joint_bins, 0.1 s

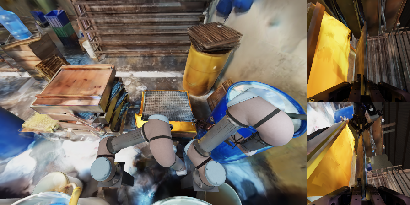R joints 32 -64 136 -90 -27 -61, 432 -325 786, 54 83 -15, 25 1 97, 7. L joints 6 -33 101 69 19 -224, 421 2 791, 91 33 -23, 24 1 97, 7. Camera -109 -3 1724, 62 4 -78, 4 -100 -2

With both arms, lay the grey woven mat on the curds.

128 129 128 127 128 128 2 128 129 128 128 128 127 0
